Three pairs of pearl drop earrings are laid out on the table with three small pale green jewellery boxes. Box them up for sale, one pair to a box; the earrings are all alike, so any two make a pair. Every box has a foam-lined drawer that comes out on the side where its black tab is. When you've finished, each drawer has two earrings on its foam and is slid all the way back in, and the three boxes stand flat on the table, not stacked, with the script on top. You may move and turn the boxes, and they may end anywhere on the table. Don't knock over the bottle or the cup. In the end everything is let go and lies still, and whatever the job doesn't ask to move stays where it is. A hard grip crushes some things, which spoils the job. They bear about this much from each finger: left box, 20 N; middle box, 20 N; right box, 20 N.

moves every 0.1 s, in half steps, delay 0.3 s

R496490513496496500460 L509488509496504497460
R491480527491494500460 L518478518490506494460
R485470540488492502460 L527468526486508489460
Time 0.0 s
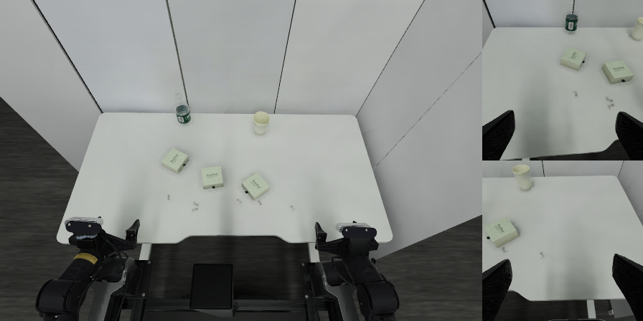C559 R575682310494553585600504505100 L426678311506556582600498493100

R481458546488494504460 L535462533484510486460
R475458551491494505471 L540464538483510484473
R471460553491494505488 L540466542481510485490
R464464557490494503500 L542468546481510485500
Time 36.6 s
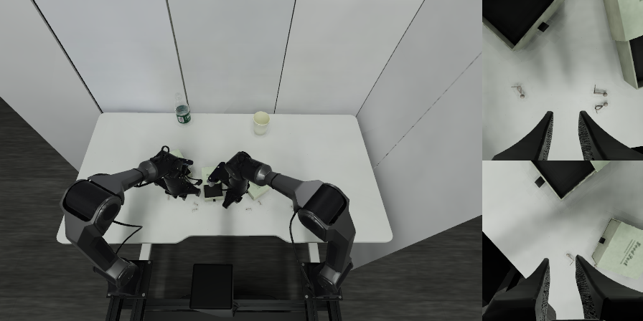C559 R505711342495600502545500589025 L455722349498600496598501482025

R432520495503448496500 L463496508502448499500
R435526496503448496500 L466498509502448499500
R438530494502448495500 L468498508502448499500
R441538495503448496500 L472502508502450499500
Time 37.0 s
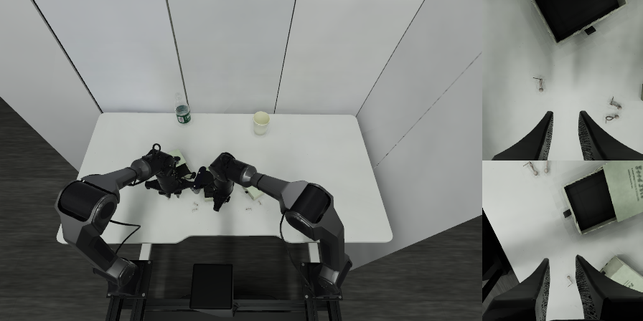C559 R493712342494600502519499598025 L448722350498600495600502510025

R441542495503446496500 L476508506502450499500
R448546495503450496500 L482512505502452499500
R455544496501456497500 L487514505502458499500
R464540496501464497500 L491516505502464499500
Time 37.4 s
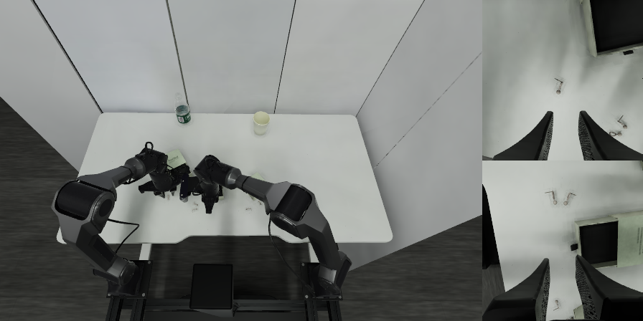C559 R484715342493600502494497600025 L444722351499600495594503533025

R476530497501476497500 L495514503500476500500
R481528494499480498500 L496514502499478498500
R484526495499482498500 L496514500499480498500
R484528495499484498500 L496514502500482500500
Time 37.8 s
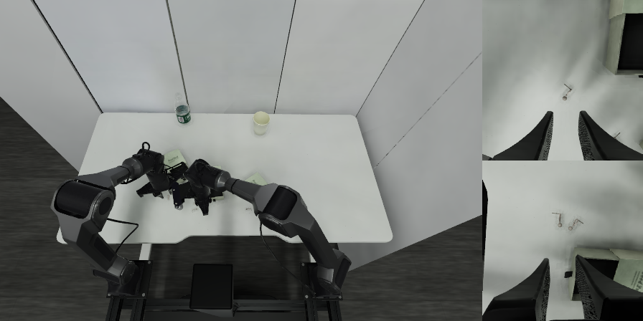C559 R477720343493600502472496596025 L442724352500600496586503552025

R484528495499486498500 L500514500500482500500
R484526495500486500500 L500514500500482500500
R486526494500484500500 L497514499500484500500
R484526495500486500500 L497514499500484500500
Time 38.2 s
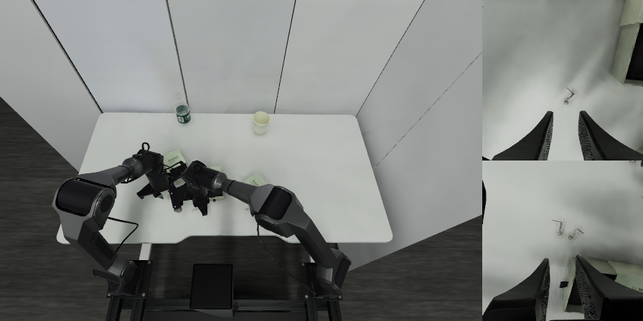C559 R475722343494600502464496593025 L441725352500600496581503559025

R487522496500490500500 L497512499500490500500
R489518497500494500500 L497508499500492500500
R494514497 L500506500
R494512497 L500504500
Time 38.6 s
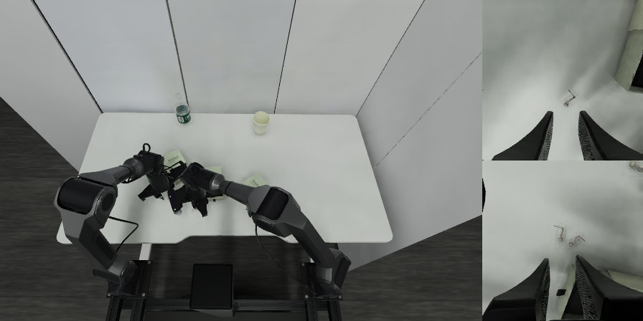C559 R474725343494600501457496590025 L441727352500600496576503565025

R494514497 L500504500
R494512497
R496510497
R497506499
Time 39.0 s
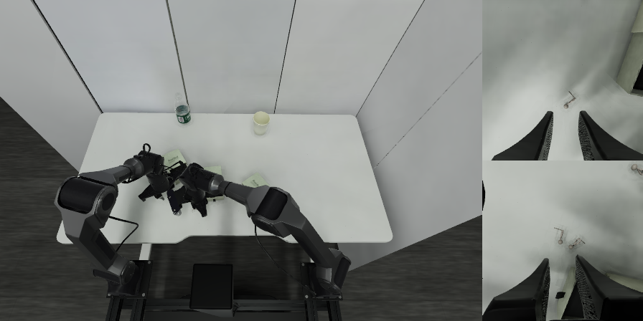C559 R473725343494600501457496590025 L441727352500600496575503566025

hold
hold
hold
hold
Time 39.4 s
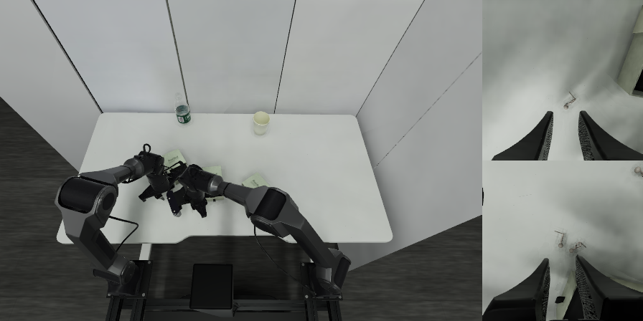C559 R473726342494600501456496590025 L441727352500600496574503567025

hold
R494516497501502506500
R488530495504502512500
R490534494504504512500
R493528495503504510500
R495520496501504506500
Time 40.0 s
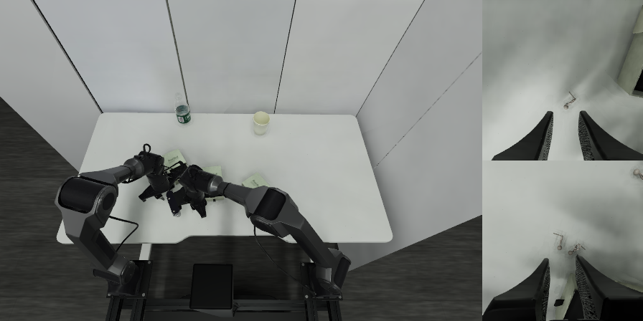C559 R472729342491600502456494590025 L441728352500600496574503567025

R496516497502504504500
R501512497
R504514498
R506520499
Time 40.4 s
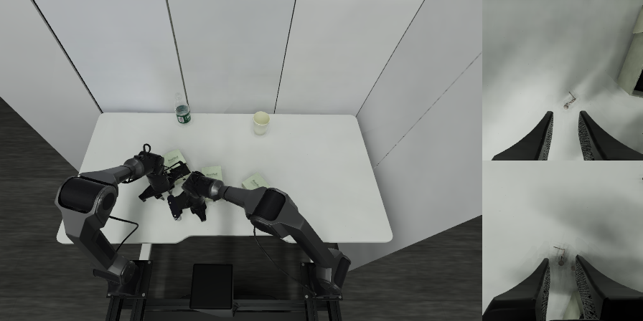C559 R470733342487599504456491590025 L441728352500600496574503567025

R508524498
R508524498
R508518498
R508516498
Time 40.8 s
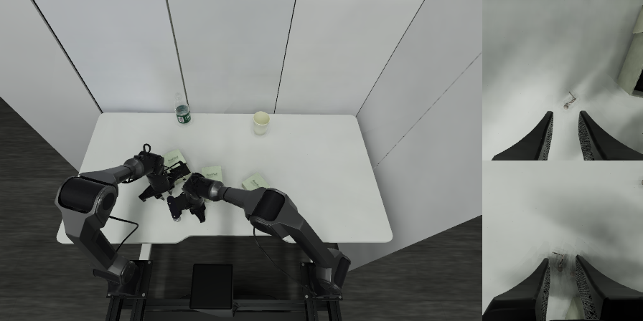C559 R470735342486599504457490590025 L441728352500600496574503567025

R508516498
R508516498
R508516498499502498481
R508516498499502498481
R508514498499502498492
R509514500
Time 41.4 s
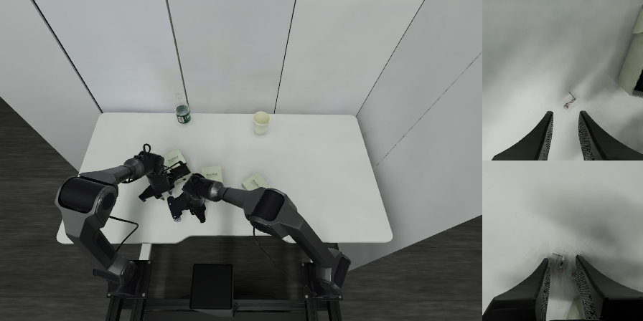C559 R470735342486599504457490590019 L441728352500600496574503567025

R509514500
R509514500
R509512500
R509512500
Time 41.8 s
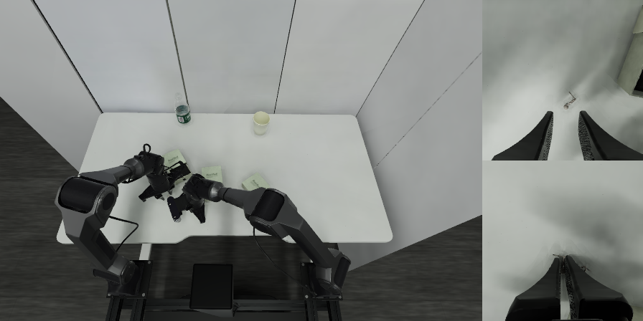C559 R469735341485599504457490590004 L441728352500600496574503567025

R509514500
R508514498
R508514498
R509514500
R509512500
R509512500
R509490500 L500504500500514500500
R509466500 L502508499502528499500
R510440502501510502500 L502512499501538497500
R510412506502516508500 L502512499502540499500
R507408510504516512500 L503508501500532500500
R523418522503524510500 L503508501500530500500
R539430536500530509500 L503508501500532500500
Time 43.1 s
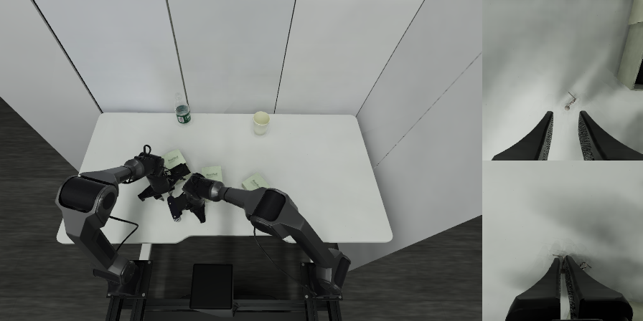C559 R470732341485599504459490590004 L441729352500600496582502557025

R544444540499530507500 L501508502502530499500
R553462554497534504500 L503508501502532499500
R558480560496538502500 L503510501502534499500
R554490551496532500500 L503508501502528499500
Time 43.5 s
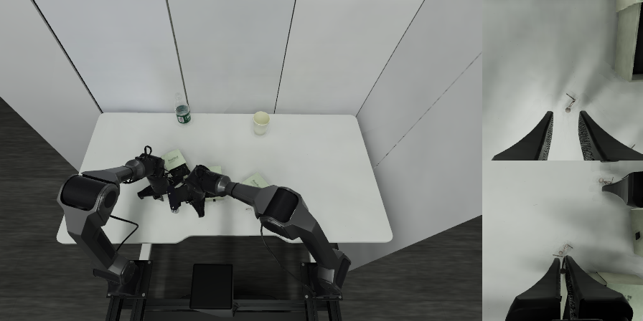C559 R471720344479598508470486594004 L441730352500600495590502542025

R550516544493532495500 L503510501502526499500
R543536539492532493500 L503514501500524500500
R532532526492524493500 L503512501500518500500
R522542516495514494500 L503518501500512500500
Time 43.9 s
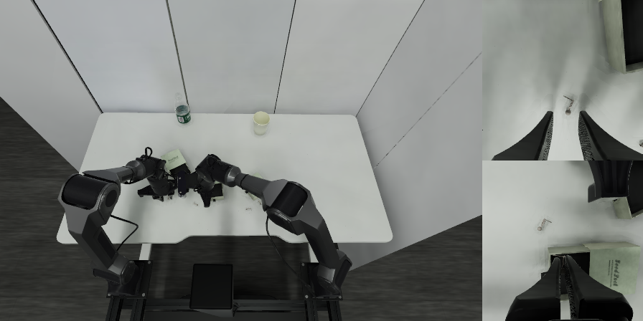C559 R479718353480597510489487599004 L441732351499600496596502526025

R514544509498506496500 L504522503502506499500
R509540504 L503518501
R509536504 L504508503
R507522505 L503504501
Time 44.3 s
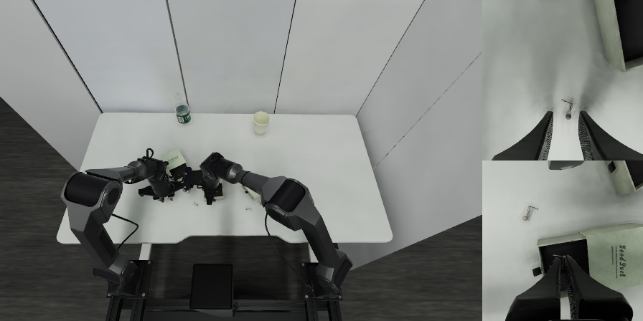C559 R482725355484598508498491600004 L441735351499600495598502520025

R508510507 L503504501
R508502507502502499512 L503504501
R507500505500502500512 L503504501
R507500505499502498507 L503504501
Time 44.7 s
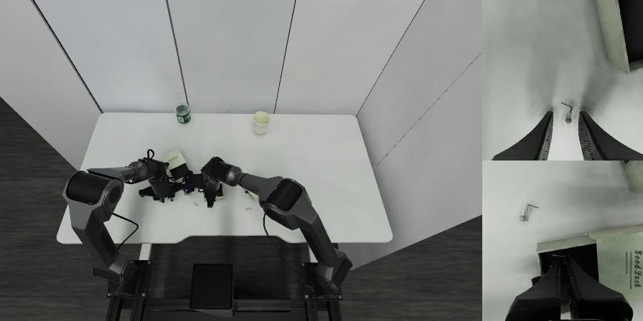C559 R482730355484598508498491600004 L441735351499600495598502520025

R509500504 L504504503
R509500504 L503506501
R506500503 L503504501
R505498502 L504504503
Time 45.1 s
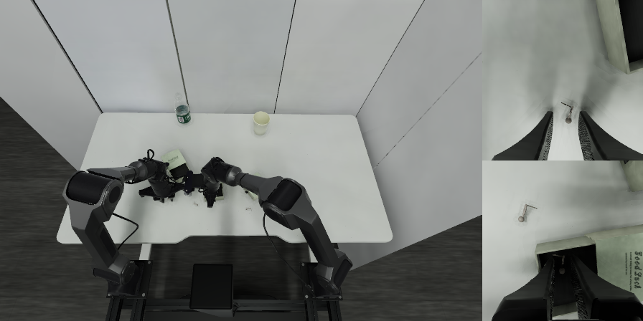C559 R482730355484598509498491600015 L441735351499600495598502520025

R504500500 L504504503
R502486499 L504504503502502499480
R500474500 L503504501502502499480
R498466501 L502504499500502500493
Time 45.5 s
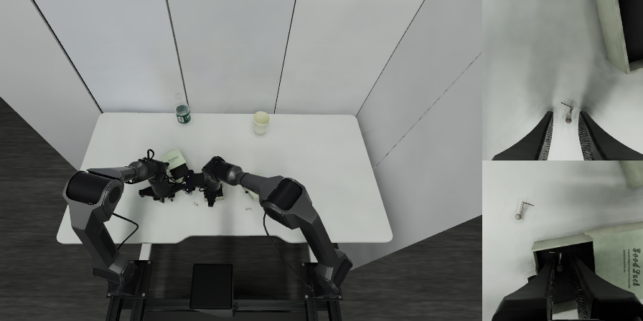C559 R483730355484598508499491600015 L441735351499600495598502520025

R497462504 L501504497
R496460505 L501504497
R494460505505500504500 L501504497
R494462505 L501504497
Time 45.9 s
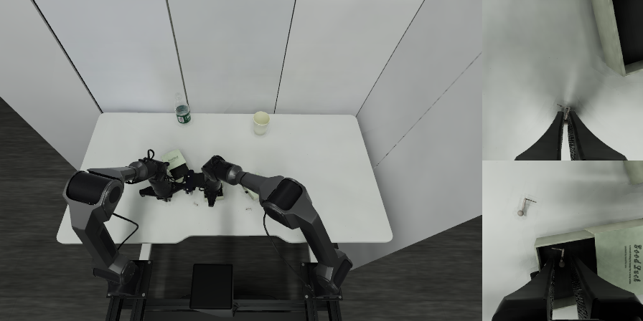C559 R484728355486599507499493600015 L441735352500600497598501519005

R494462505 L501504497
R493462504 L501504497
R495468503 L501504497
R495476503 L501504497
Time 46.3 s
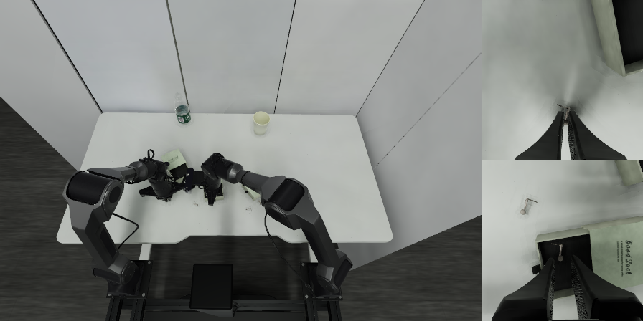C559 R484725355486599507499492600015 L441735352500600497598501519005

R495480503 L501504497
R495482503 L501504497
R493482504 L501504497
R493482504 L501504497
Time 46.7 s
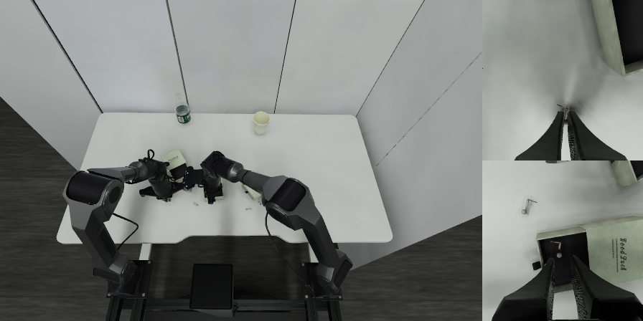C559 R484723355486599507499493600015 L441735352500600497598501519005

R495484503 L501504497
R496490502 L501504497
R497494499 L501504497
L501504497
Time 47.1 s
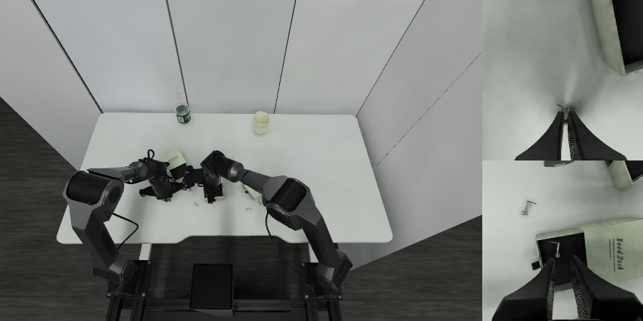C559 R483722355485598508499491600015 L441735352500600497598501519005

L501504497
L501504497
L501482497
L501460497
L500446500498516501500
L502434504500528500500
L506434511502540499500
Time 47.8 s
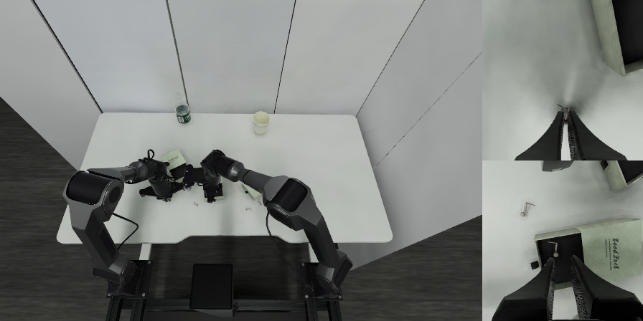C559 R483721356484598509499491600015 L441735352499600496598501519005

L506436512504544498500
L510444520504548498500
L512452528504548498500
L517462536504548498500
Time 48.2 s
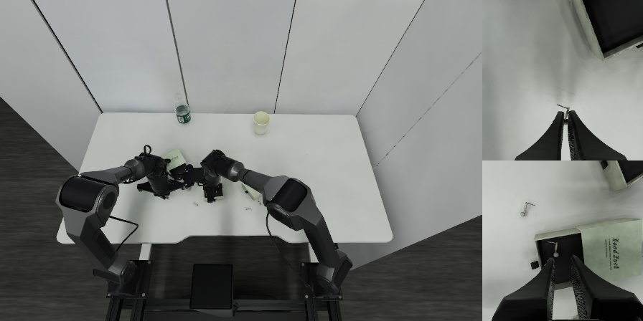C559 R483721356484598509499491600015 L441727352498600495600502501005

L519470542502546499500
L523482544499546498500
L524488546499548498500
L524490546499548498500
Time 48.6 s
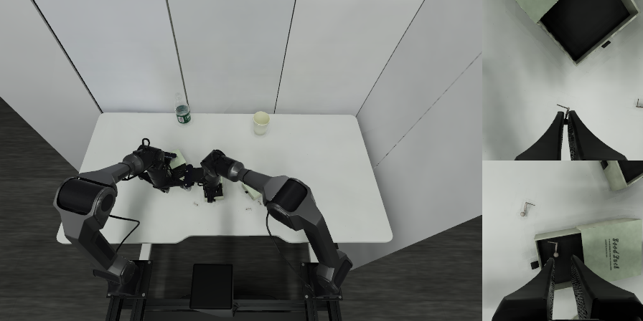C559 R483721356484598509499491600015 L442722356498600497597501478005

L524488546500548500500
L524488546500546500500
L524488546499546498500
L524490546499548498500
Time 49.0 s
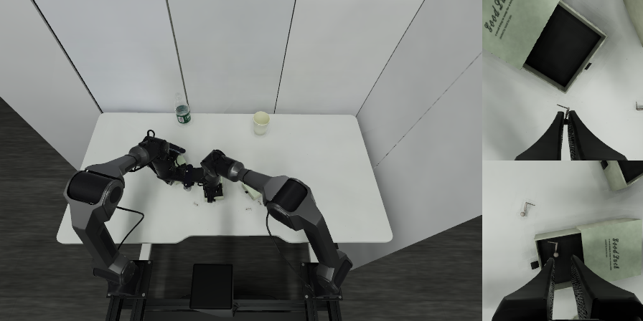C559 R483721356484598509499491600015 L445722364498600497588501453005

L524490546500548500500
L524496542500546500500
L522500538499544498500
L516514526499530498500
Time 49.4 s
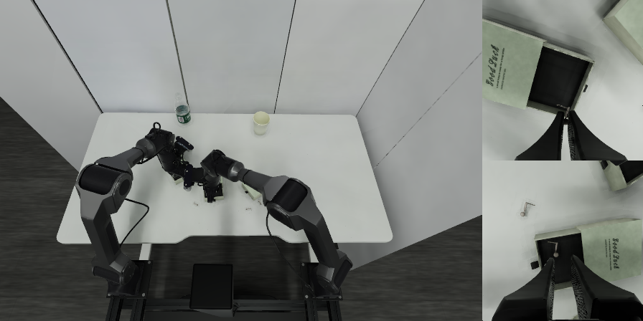C559 R483721356484598509499491600015 L448723372497600498573500432005

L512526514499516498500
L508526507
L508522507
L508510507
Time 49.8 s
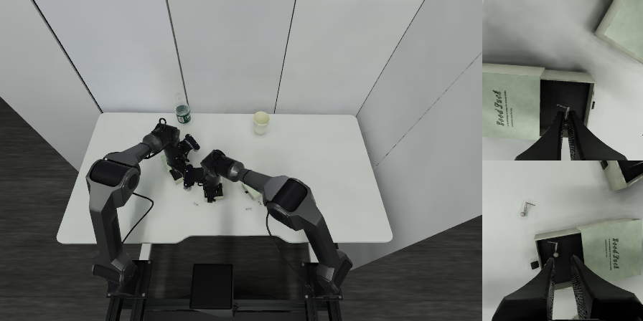C559 R483721356484598509499491600015 L450726376496600496556499417005

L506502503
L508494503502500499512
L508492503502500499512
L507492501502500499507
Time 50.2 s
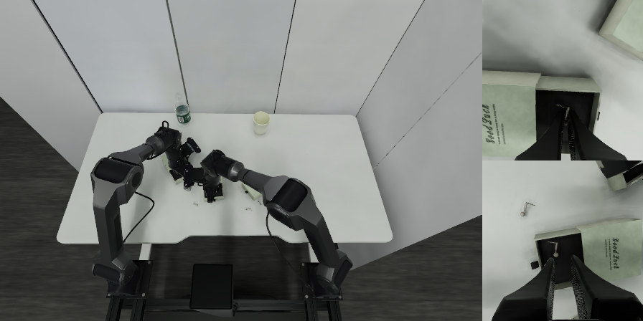C559 R483721356484598509499491600015 L451730377496600496556499417005

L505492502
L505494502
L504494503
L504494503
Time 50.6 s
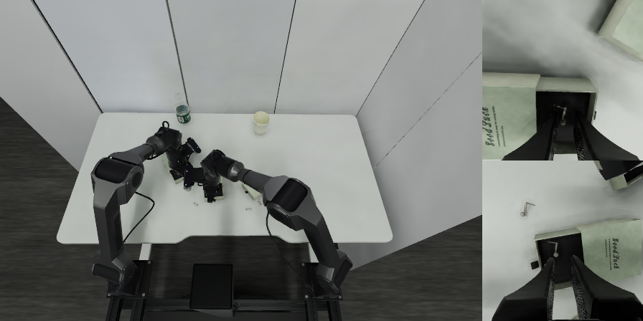C559 R483721356484598509499491600015 L451730377496600496555499417016

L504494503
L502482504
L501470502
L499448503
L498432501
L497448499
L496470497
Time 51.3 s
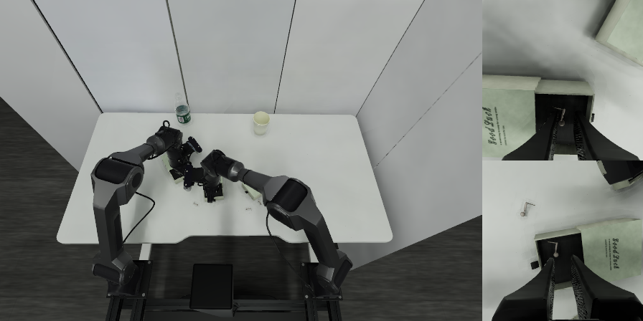C559 R483721356484598509499491600015 L452727378497600498555500416016

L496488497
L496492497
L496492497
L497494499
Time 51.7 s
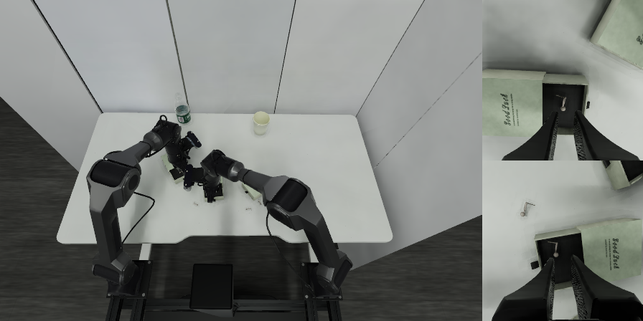C559 R483721356484598509499491600015 L452722378497600498555500416016

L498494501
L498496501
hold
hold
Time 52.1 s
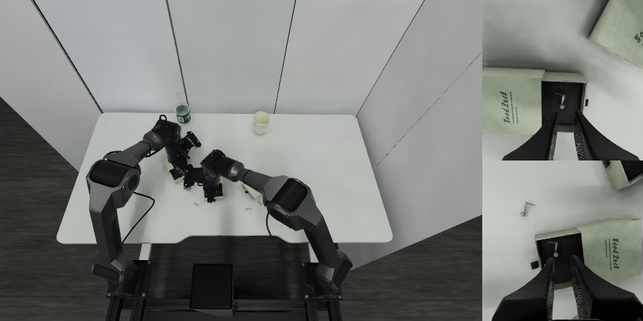C559 R483721356484598509499491600015 L452721378497600498555500416016

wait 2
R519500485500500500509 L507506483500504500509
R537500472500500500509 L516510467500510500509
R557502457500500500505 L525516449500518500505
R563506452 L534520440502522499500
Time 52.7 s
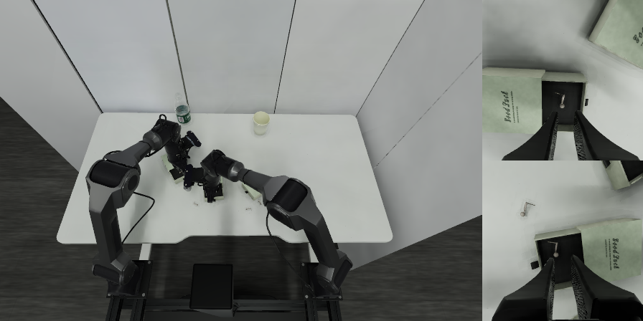C559 R484721355484598509499491600017 L452720377497600498555500416018

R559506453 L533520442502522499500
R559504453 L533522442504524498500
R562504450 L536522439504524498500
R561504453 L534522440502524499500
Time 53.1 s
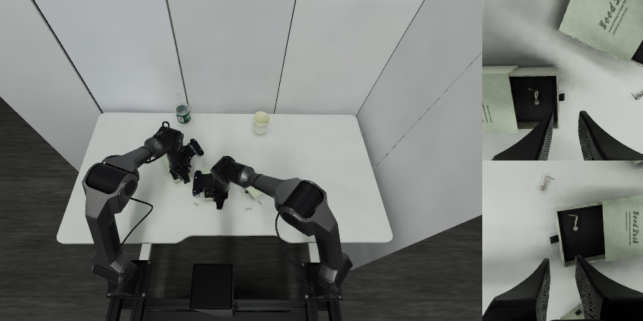C559 R493720348485599508499492600024 L455722369496600496548498413025

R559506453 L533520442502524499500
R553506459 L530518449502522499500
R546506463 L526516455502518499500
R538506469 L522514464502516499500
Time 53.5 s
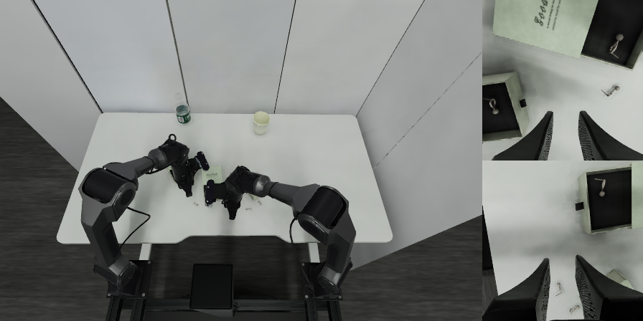C559 R503719340485598508499491600024 L460724358496600497537498407025

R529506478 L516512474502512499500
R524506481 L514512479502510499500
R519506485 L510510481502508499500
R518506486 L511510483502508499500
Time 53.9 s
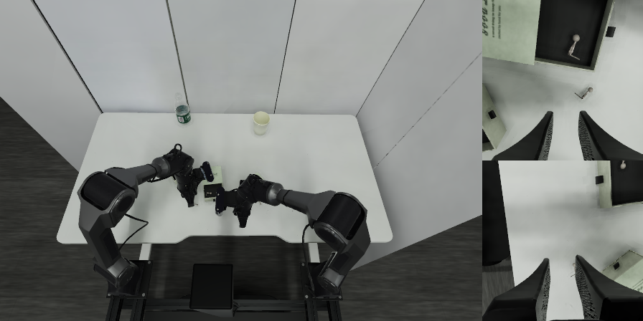C559 R511719334484598509500491600024 L463726351496600497529498404025

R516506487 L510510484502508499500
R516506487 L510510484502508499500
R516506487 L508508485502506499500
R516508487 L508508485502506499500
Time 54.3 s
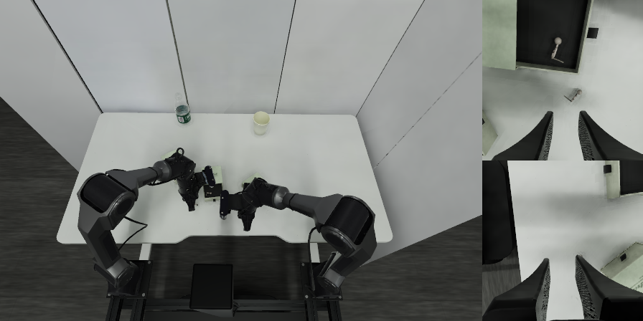C559 R514718332484598509500491600024 L465727348497600498525498403025

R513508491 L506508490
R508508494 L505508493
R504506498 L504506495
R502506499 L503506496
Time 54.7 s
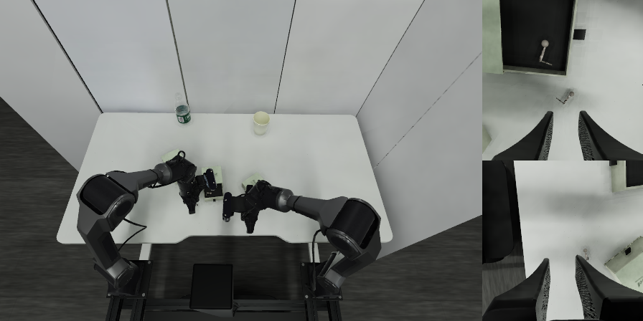C559 R516718330484598509500491600024 L466727347497600498523499403025

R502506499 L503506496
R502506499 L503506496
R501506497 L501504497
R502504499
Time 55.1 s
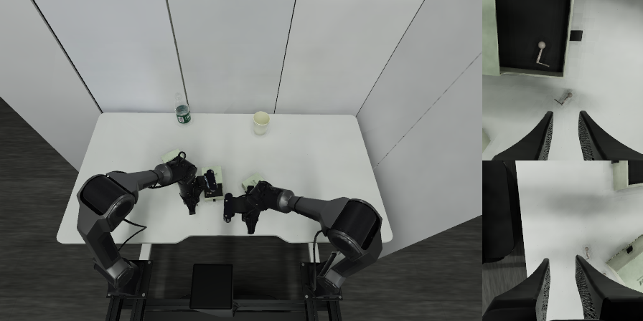C559 R516718330484598509500491600024 L466727346497600498522499403025

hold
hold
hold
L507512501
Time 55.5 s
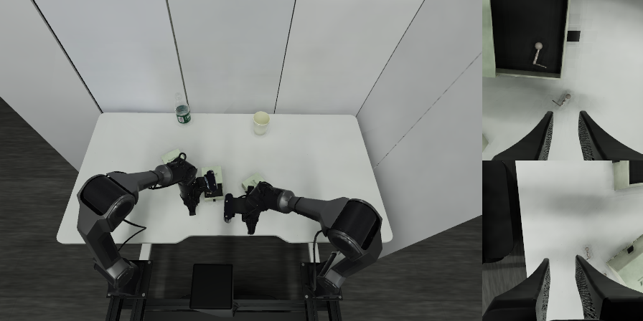C559 R516719330484598509500491600024 L466728346497600498522499402025

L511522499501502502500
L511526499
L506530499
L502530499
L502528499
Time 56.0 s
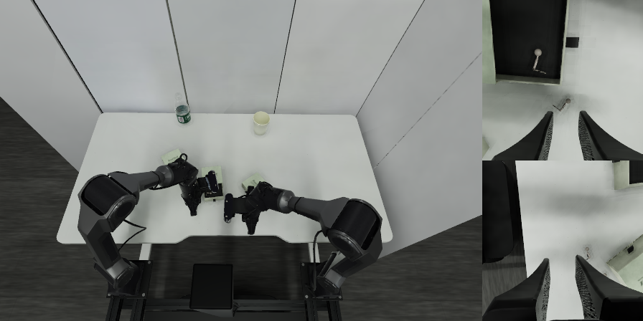C559 R517719330484598509500491600024 L468729346498600500521500402025

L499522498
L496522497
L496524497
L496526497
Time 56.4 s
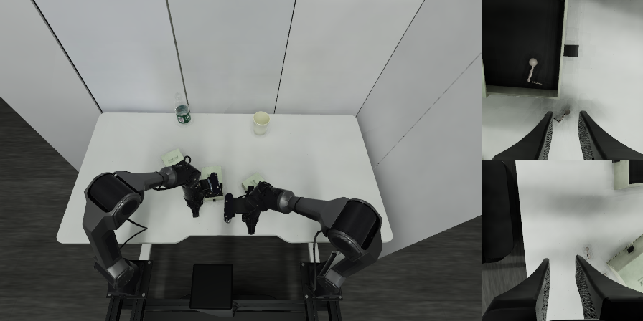C559 R517719330484598509500491600024 L469732346498600500520500402025

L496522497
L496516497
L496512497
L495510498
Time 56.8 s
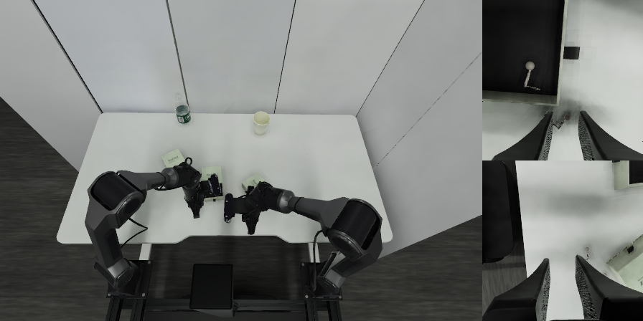C559 R517719330484598509500491600024 L469734346498600500520500402025

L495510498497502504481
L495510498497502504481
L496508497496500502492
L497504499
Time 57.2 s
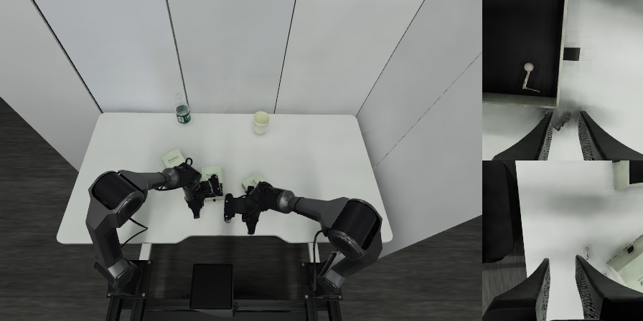C559 R517719330484598509500491600024 L469735346498600500520500402019

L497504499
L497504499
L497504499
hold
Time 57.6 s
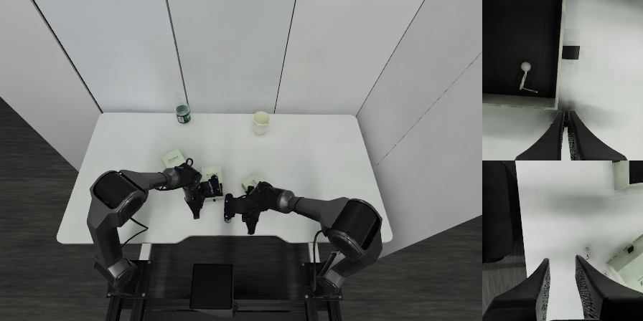C559 R517719330484598509500491600024 L469735346497600499520500402004

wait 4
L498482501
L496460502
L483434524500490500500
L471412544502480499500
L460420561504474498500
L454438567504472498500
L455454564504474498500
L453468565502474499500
